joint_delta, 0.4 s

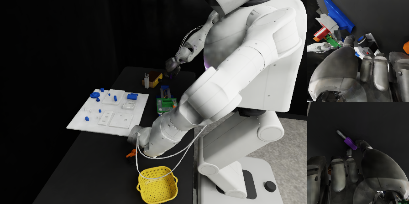R joints 78 -76 -27 92 -128 0 -19, 355 -427 15, 3 -35 -94, -100 -7 0, 26, tips -46 -78 197, -43 -110 197, -24 -78 97, -5 -82 91, 16 -87 80. L joints 72 -47 -30 67 -62 -19 26, 406 226 42, -15 -57 -81, 99 -5 -15, 71, tips -54 55 200, -53 139 200, -25 77 99, -5 79 94, 14 83 84. Camera 247 833 733, 15 -78 -61, -98 -19 0

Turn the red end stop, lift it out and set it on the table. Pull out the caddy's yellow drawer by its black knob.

R565433523535428461734503t500499500i500501500 L644414465685429609369501t500500500i500500500
